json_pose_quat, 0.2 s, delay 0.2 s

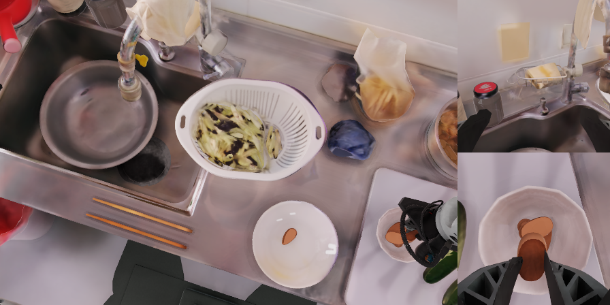R 361 -356 104, 0 0 -100, 36 93 0, 23. L 365 499 281, 83 -49 -26, -51 -86 -1, 82. Camera 173 -25 937, 27 9 -96, 31 -95 0
{"right": {"position": [0.361, -0.356, 0.104], "rotation": [0.001, -0.182, -0.983, -0.002], "gripper": 0.023}, "left": {"position": [0.365, 0.499, 0.281], "rotation": [0.158, 0.766, -0.212, 0.586], "gripper": 0.082}}

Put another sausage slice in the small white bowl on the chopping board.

{"right": {"position": [0.362, -0.357, 0.099], "rotation": [0.001, -0.183, -0.983, -0.001], "gripper": 0.017}}
